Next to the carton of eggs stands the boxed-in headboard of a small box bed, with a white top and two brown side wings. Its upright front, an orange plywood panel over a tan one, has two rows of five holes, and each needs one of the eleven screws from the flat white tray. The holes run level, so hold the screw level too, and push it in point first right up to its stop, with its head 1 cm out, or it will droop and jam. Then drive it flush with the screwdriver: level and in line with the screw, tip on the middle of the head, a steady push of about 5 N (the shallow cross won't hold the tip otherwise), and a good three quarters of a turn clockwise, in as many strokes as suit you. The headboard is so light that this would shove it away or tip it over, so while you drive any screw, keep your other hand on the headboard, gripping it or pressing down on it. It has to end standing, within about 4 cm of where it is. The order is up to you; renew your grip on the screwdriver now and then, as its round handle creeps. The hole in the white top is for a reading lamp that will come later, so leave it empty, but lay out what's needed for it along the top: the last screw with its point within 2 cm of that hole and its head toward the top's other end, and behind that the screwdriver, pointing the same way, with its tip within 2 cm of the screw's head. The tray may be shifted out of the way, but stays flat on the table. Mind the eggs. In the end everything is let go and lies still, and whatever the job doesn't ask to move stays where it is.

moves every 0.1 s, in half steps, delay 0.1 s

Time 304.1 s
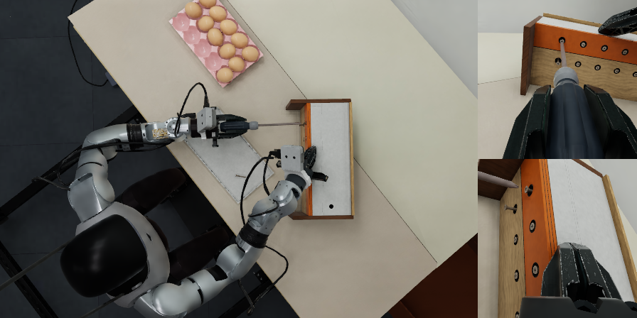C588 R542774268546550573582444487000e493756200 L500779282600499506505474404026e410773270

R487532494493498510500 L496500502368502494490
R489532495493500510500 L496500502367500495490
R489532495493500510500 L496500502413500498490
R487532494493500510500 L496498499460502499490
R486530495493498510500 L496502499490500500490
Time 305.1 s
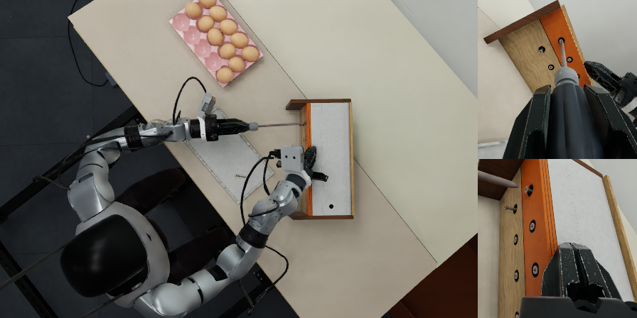C588 R542774268546550573582444487000e493756200 L500779282600501507503409458026e411775267

R487532494493500510500
R488534492493500510500
R488534492493500510500
R488534492492500512500
R490534493490500510500
R488534492492500512500 L503500502
R489532495493500510500 L508500503501502498490
R488530496493498510500 L509500504
R489532495493500510500 L510500500
R487530494493500510500 L508502496e512512486
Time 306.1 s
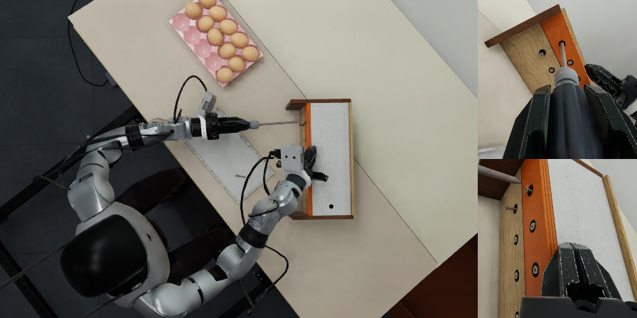C588 R542774268546550573582444487000e493756200 L500779283600500507503409458026e411775267

R487530494493500510500 L505500496e511514484
R487532494493500510500
R488534492493500510500 L499504504
R490534493493500510500 L503506499
R488534492493500510500 L504504498
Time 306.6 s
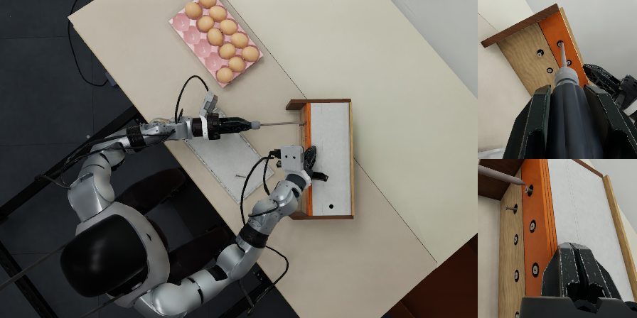C588 R542774268546550573582444487000e493756200 L501779283600500506502409458026e413777265

R488534492493500510500 L505500496
R487532494493500510500 L505498496
R488534492490500510500 L505498496514500500490
R488534492490500510500 L505498496529500501490e506504495
R488534492492500512500 L504496498553500500490
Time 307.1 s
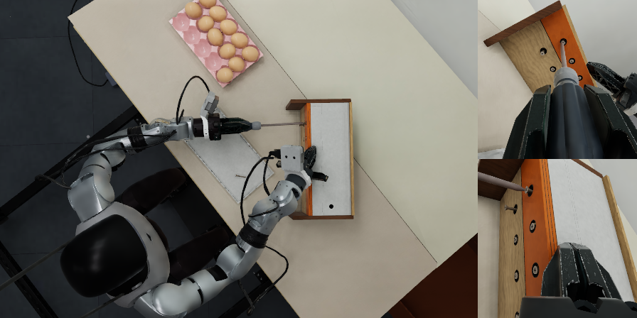C588 R542774268546550573582444487000e493756200 L502780283600501506504411455026e413777265

R490534493493500510500 L503492499568500501490
R490534493493500510500 L502492501585500500490
R489532495493500510500 L504492498593500499490
R487532494493500510500 L503494499599500501490
R487530494493500510500 L502494501599498501490
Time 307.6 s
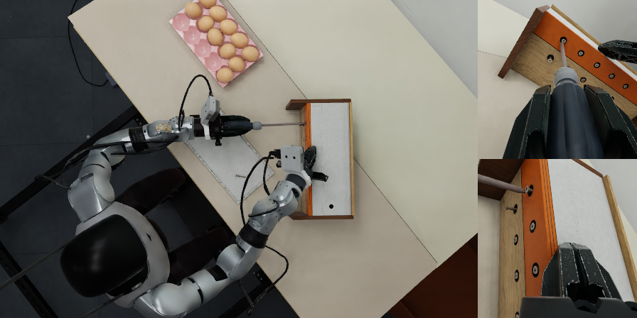C588 R542774268546550573582444487000e493756200 L502780283600500505504448414026e413776266

R489530495493500510500 L502494501601498502490
R490534493493500510500 L503494499599500501490
R490534493493500510500 L503494499598500500490
R487530494493500510500 L503494499593500499490
R487532494493500510500 L502492497589500498490
